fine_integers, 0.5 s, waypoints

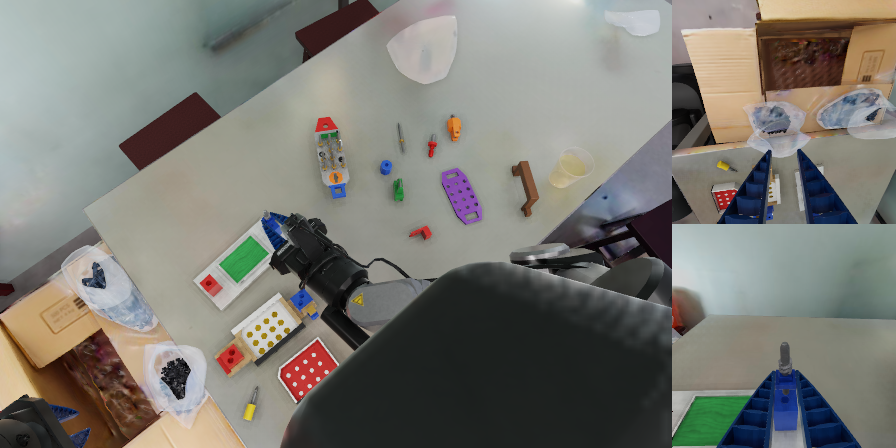R 463 -105 90, 96 10 -25, 10 -99 1, 19. L 351 311 188, 15 -5 -99, 99 0 15, 25. Camera 142 -1 886, 28 -23 -93, -64 -76 0
46298,-10511,8973,-24394,-1358,-18828,1879,35107,31078,18837,21233,21139,995,2484

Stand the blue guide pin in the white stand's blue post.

46135,-10431,8308,-24410,-1372,-18812,500,35105,31076,18838,21233,21145,1009,2462
